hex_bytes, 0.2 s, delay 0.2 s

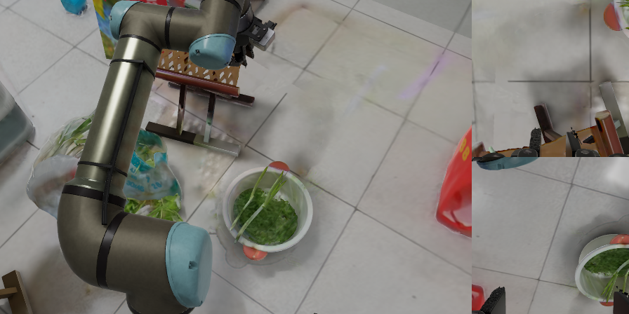R 175 712 70, 18 87 45, -94 2 34, 88. L 24 730 692, 15 96 25, -57 29 -77, 23. Camera 1139, 0 87 49, 100 0 0

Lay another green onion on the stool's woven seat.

8008008008008008000009CA9408EA7AD86FAB7BFD
